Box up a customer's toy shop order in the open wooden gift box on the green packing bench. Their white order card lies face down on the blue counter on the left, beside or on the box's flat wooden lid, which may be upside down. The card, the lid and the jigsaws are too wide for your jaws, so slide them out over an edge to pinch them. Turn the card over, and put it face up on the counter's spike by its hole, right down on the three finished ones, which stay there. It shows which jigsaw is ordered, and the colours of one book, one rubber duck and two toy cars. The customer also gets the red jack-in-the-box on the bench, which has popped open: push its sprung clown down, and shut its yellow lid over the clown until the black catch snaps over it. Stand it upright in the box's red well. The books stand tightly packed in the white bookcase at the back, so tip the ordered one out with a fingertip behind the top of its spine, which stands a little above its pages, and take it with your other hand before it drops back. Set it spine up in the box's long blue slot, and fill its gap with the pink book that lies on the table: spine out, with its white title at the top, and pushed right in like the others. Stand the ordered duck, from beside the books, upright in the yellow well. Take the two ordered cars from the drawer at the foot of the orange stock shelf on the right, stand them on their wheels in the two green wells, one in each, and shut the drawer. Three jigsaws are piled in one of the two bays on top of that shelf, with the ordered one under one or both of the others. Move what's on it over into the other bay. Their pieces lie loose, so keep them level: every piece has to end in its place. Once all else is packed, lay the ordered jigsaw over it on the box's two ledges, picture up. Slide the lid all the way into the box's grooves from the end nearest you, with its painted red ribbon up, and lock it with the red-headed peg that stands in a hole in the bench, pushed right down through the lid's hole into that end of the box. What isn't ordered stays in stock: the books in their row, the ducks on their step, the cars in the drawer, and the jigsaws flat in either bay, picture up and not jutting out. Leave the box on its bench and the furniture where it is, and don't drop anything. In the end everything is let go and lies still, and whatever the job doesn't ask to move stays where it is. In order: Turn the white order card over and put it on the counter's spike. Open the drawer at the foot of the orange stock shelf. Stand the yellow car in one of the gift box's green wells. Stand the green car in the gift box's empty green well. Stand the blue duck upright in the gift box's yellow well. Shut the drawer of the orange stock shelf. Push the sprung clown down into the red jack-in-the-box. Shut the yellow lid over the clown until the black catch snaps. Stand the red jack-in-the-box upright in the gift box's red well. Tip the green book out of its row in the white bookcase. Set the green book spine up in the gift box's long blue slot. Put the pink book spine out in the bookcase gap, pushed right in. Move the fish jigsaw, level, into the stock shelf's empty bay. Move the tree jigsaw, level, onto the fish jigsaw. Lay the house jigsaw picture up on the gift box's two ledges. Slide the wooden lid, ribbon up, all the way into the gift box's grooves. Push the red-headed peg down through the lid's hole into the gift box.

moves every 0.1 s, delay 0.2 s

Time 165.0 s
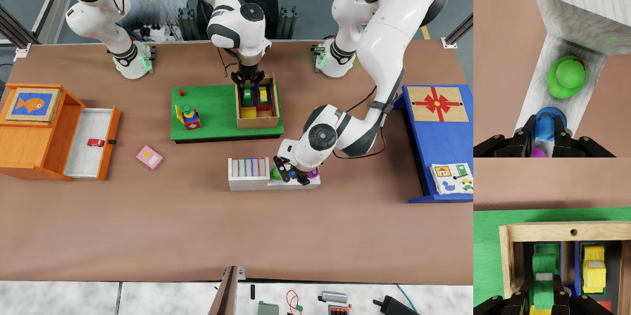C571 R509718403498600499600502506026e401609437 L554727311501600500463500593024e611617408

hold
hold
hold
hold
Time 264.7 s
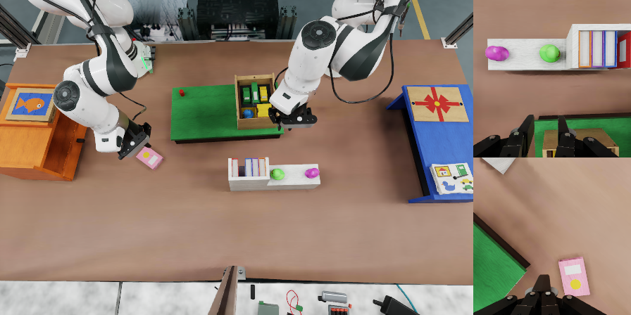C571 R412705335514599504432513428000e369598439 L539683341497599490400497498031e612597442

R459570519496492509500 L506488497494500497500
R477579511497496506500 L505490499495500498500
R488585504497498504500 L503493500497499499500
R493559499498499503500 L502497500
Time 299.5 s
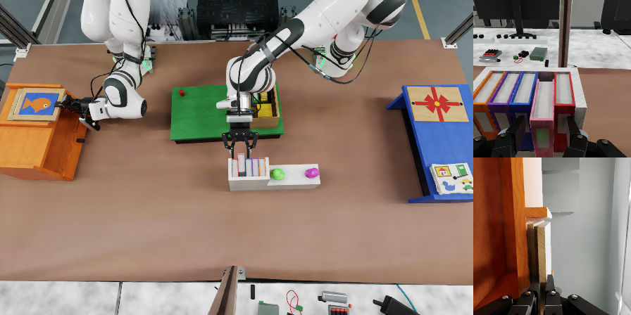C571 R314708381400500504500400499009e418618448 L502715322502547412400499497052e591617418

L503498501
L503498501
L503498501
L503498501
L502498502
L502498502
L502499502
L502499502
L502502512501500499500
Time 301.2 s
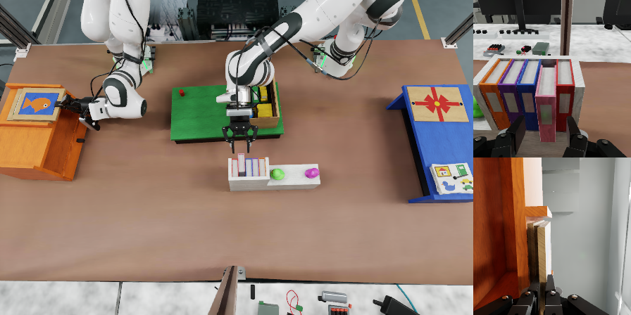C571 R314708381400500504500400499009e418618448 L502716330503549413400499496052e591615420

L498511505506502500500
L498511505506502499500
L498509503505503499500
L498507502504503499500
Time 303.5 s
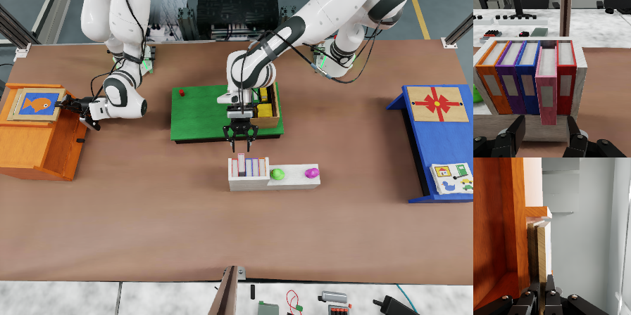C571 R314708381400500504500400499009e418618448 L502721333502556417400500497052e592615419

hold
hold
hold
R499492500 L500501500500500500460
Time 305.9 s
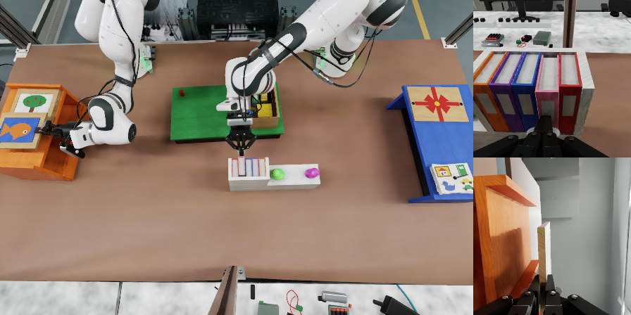C571 R313697346400502503498400501009e416624432 L503720325504555417400500495000e592617417

R498511483502503500491 L498501495500503500500
R498512486502503500491 L498501496500503500500
R498513488502504500491 L498500497500503500500
R498513488502504499491 L497500497500503500500
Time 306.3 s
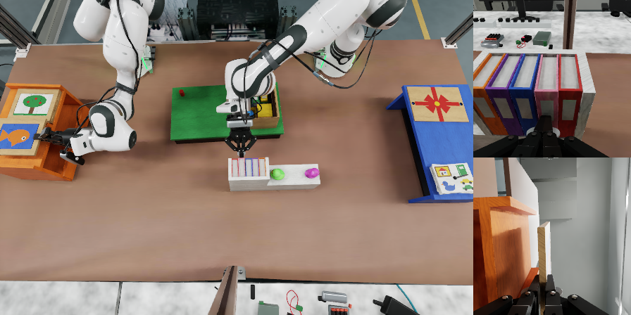C571 R313698340400500502500400501009e417628428 L503721323505556417400500494000e591618416

R498513488502504499491 L498500497
R498511489502503499491 L499500497
R498509491502503500491 L499500497
R498507493502503499491
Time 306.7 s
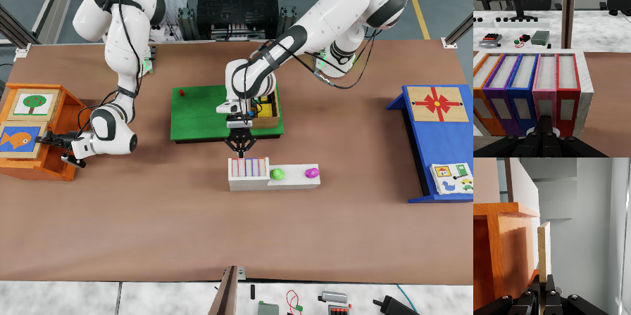C571 R313700338400500503500400501009e417630426 L502721323503556417400500496000e592618416

R498506494502503499491
R498506495502503499491
R498506495502504499491
R498505495501503500491
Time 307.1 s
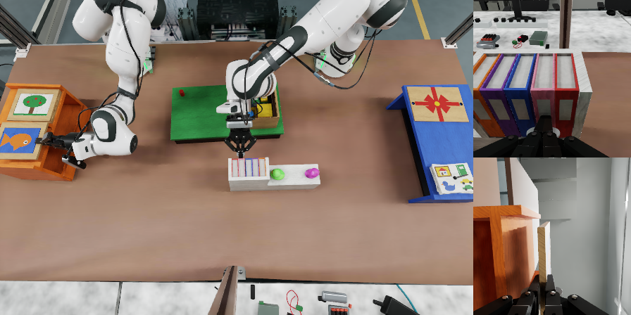C571 R313701338400500503500400500009e418632425 L502721323502556417400500497000e592618416

R499502496
R499500498
hold
R502498502
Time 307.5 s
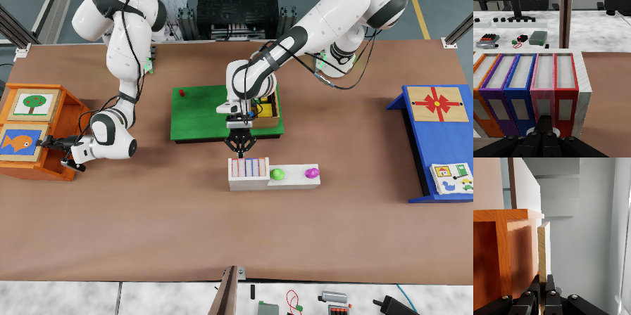C571 R312702336400501505499400499009e418634423 L502721323502556417400500497000e592618415

R502498503
R502498503
R501498503
R501499503
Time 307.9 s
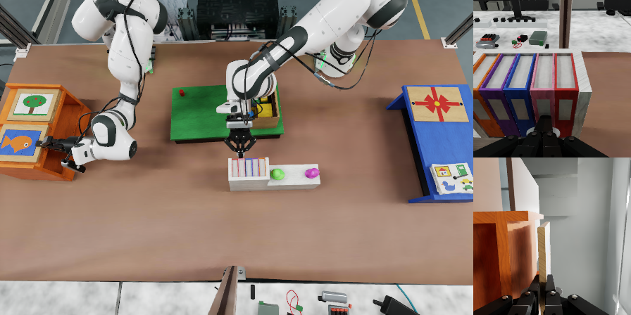C571 R312702336400499505501400499009e418635422 L502721323502556417400500497000e592618415

R502499502
R502499502
R502499502
R501500502
R500500502
R500500502
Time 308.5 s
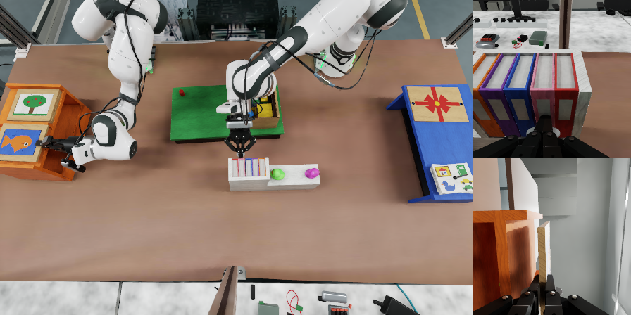C571 R312702336400499506501400499009e418635422 L502721323502556417400500497000e592618415

R499500502
R499500502
R499500502
R499500502
R498500502
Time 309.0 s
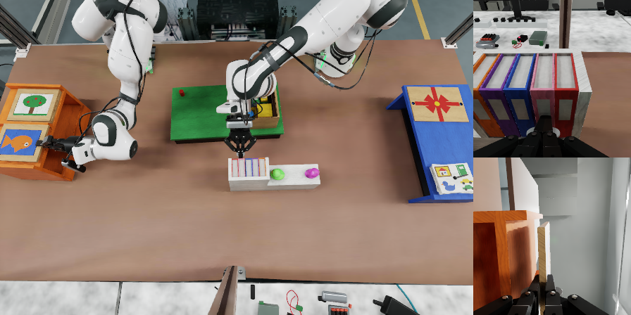C571 R313702336400500506500400499009e418635423 L502721323502556417400500497000e592618415

R498500502
hold
hold
hold
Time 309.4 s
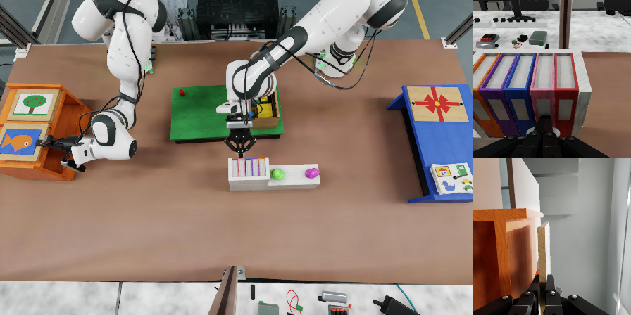C571 R312702336400500506500400499009e418634423 L502721323502556417400500497000e592618415

hold
hold
R502515497 L502488508500500500540
R503530495 L502478516500500500540
R503540494 L503471523500500500540
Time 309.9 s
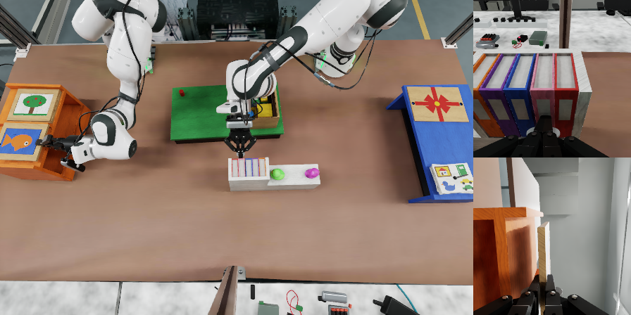C571 R312702337400500506500400499009e418634422 L502721323502556417400500497001e592618416

R500535494 L513461524500499500540
R497524492498499502491 L525457524500498499540
R495513490498499503491 L535454523501498499540
R496509490497500503491 L533466520501498499540
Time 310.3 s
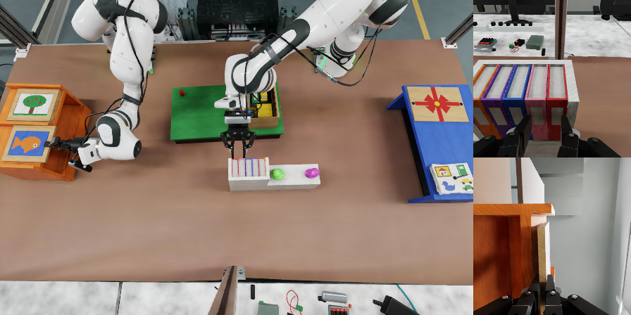C571 R314709338400502506498400497009e418636422 L500714324500555416400499499044e594615418

R497507490497500502491 L537467518502498499527
R497507490497500502491 L540469517502498498515
R497507491 L542467516502498498500
R497506493 L536473516502497499500
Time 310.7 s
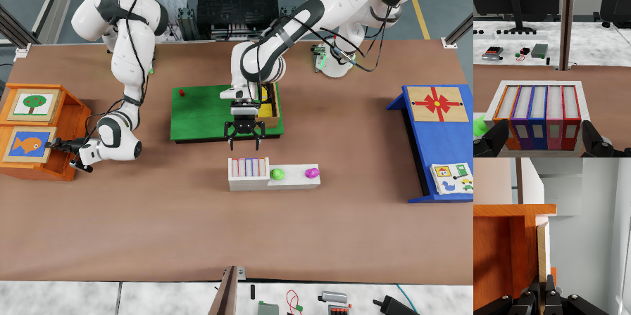C571 R314711337400502505498400498009e419637421 L506703325500554416400499499087e599608425

R499505496 L539474517503497498500
R500503498 L543475519503496497500
L548473519504496496500
R502500501 L540478519503496497500
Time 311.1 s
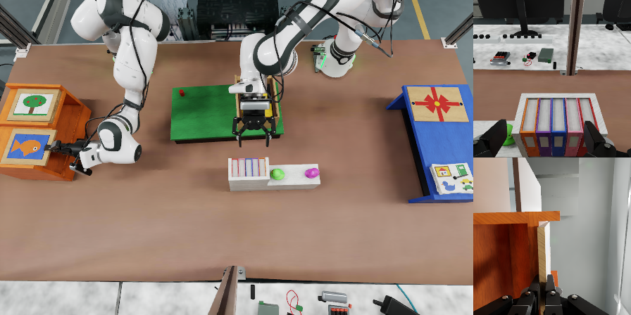C571 R313712335400499505501400499009e419641419 L515694325501555417400501499089e604602433

R502500501 L543480521504496496500
R502500502 L547484524505495495500
R502500502 L553485525506494494500
R501500502 L545488522504495496500
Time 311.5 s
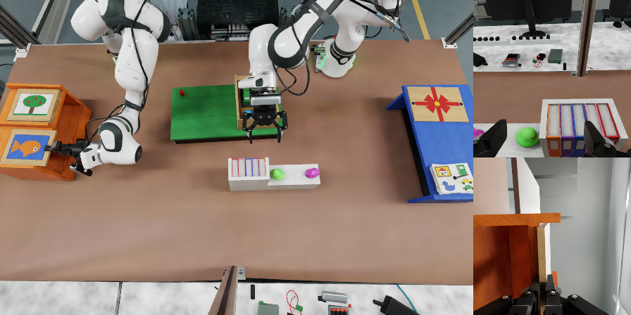C571 R313712335400498505502400499009e420642418 L524688327505557418400504497089e608598440

R501500502 L547490524505494495500
R501500502 L550494527506494494500
R501500502 L555496529508493492500
R501500502 L546496525506494494500
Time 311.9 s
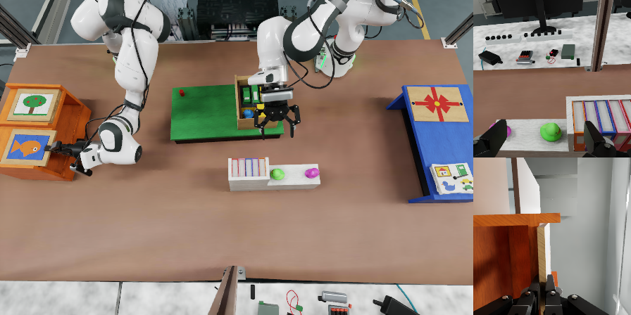C571 R313712335400499505501400500009e419642418 L536685330512561422401512494089e611595450

R501500502 L547498526506493494500
R500500503 L550501529507492493500
R500501503 L555504532508491491500
R499501503 L546502528506492493500
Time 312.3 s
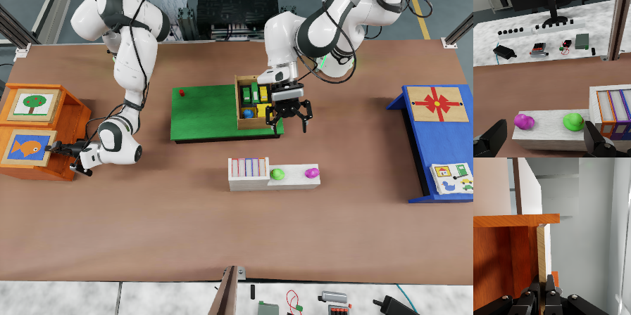C571 R313712335400500505500400500009e419641419 L545685333518564426402519492089e612594456

R499501503 L546501529506492493500
R499501503 L548502531507492492500
R499500503 L554504533509491490500
R499500503 L544502530507492493500
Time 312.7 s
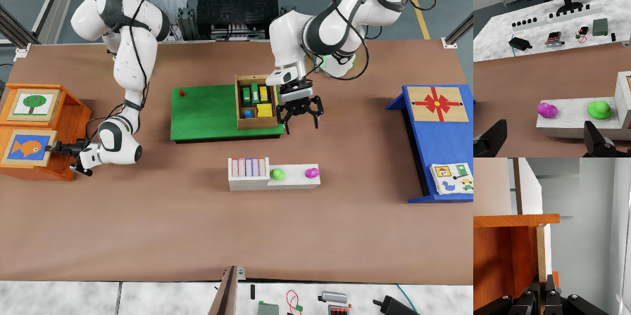C571 R313712335400500505500400500009e419641419 L556687337528567431405528489089e613593461

R499500502 L544502531507492493500
R499500502 L546503533508492493500
R499500502 L551504535509492491500
L542503531507493494500
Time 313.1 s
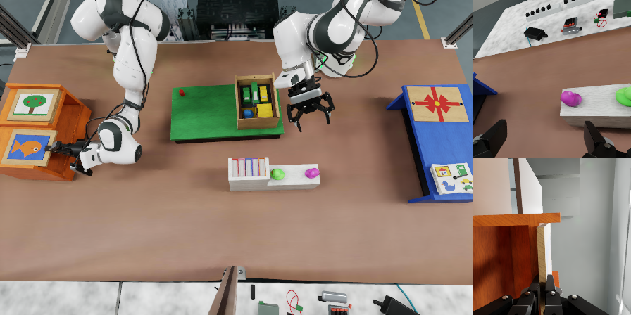C571 R313712335400500505500400500009e419641419 L568688341538568437409538486089e614593464

L542503532507493494500
L545503534508492493500
L550504537509491491500
L540503533507493494500
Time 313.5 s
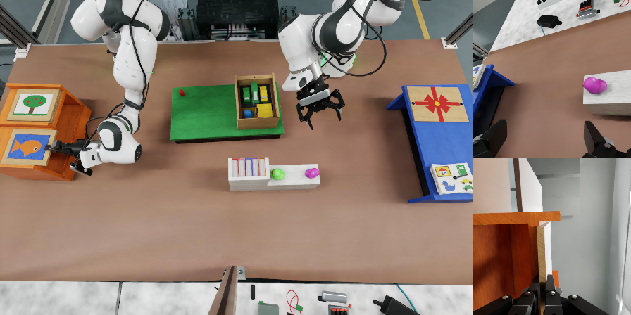C571 R313712335400500505500400500009e419640419 L579690345547568444413547485089e615593467

L540503533507493494500
L543504534508492493500
L549504537509491492500
L539503532507493494500
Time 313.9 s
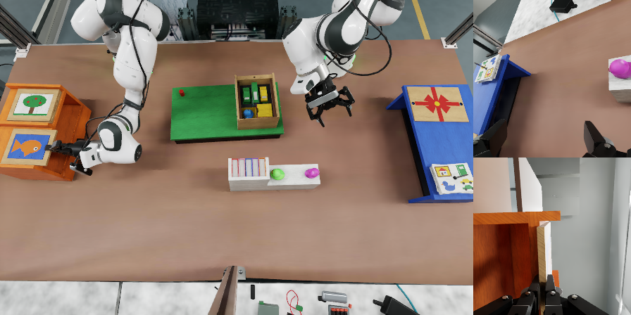C571 R313712335400500505500400500009e419640419 L590692350556567451419556484089e616593469

L541504533507493494500
L544504534508492494500
L550504536509491492500
L540503532507492495500
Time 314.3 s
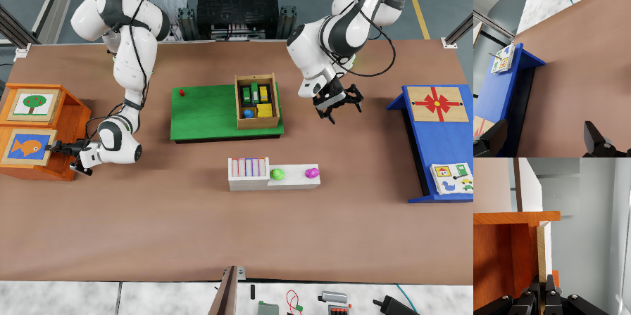C571 R313712335400500505500400500009e419640419 L601693355564564459425565484089e616593470

L541503532507492495500
L543503534508492494500
L549503536509492492500
L539502532507493494500
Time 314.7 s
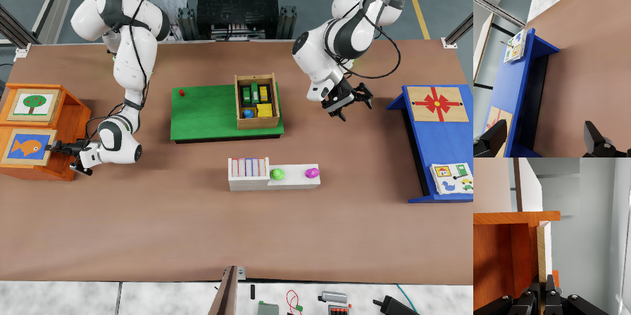C571 R313712335400500505500400500009e419640419 L613695360573561468433573485089e617593470

L540502531506493493500
L543502532506493492500
L549502533507493490500
L540501527506494493500
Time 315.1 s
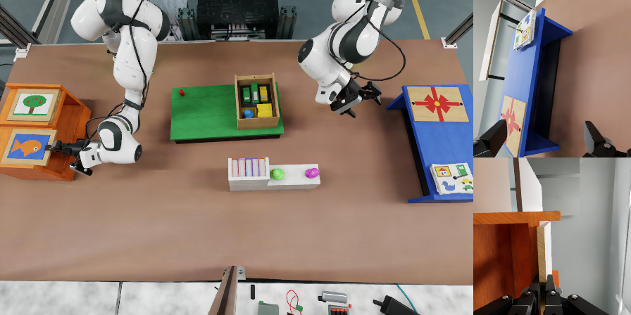C571 R313712335400500505500400500009e419640419 L624697365579557477440579488089e617593470

L541502527506494492500
L544502527507494491500
L549503529508493490500
L539504526506494492500
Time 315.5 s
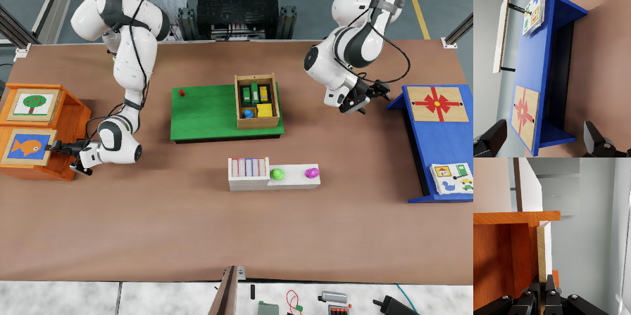C571 R313712335400500505500400500009e419640419 L633698370584552483446584490089e617593470

L539508525506494493500
L540510525507494492500
L545512526508494491500
L536510523506495493500
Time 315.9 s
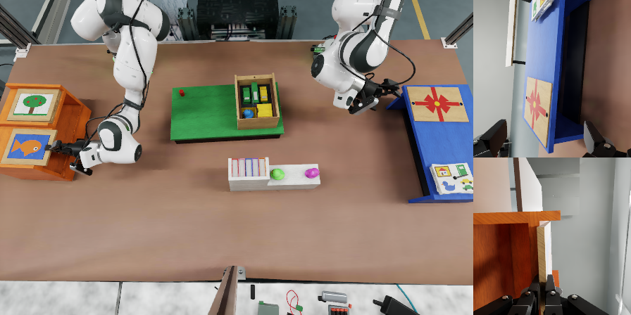C571 R313712335400500505500400500009e419640419 L646700375589545491455589493089e617593468

L536514522505495494500
L538517521505495494500
L541519522504494493500
L533517521502494495500
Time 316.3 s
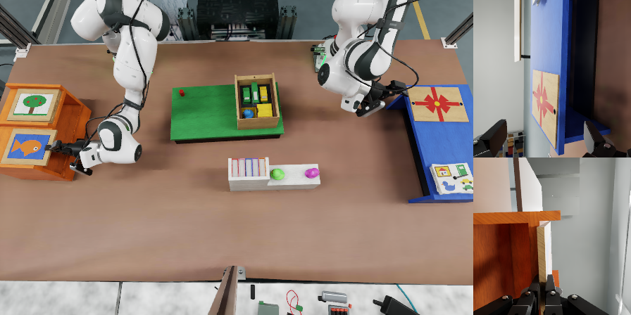C571 R313712335400500505500400500009e419640419 L656703378592539496461592499089e618593463

L527520518501495496500
L522519514499496497500
L519518513498497498500
L517517513498497499500
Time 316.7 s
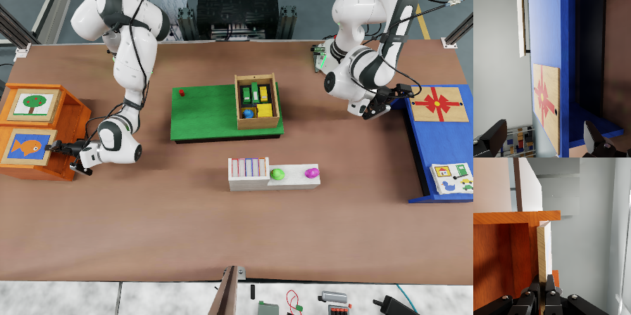C571 R313712336400500505500400500009e419640419 L665709380594535500465594502089e619593456

L515515512498497500500
L513512512498497500500
L511510512497498500500
L510509512497498500500
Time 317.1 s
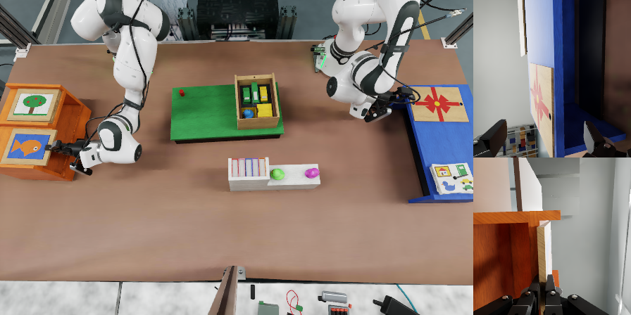C571 R313712336400500506500400500009e419640419 L669713381594534501466594502089e620594451

L510509512497498499500
L510509513497497499500
L508508513497497500500
L507506512497497500500
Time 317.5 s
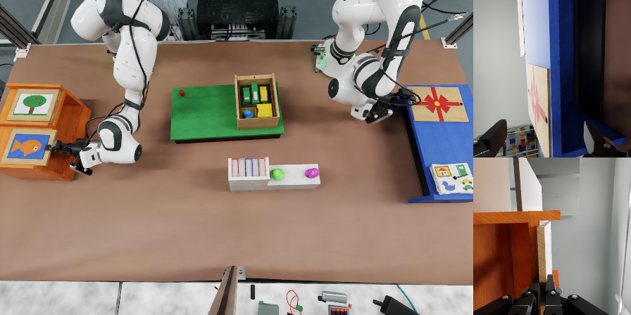C571 R313712336400500505500400500009e419640419 L671715380594534501466594502089e620594449

L505504511497498500500
L504502511497498500500
L504501511497498500500
L504501511497498500500
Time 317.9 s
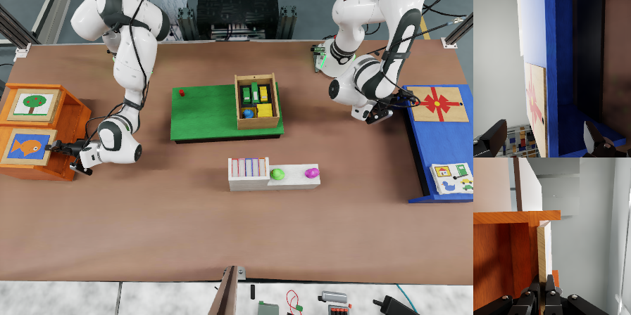C571 R313712336400500505500400499009e419640419 L672716381594534501466594502089e621594448

L503501510
L502500508
L500498505
L499497502
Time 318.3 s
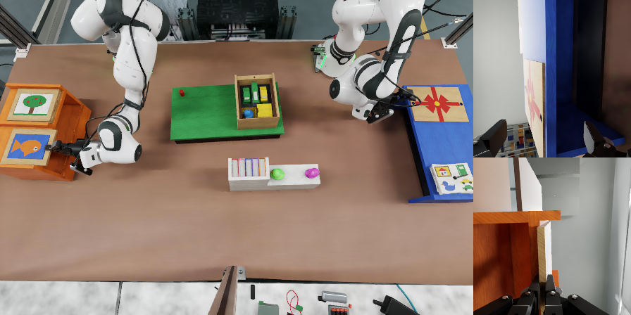C571 R313712336400500505500400499009e419640419 L673717383594534502466594500089e621594448

L498496500
L498495499
L499496499
L500497500
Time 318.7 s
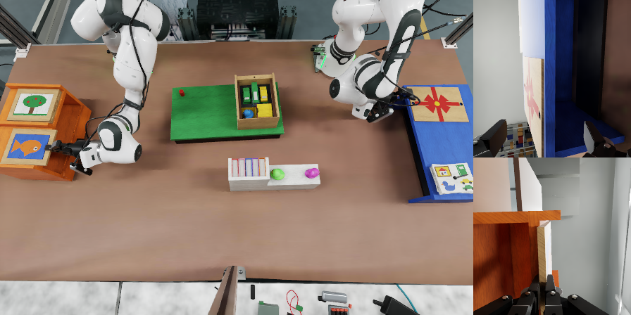C571 R313712336400500505500400499009e419640419 L673717384594534502466594499089e621594448

hold
hold
hold
hold
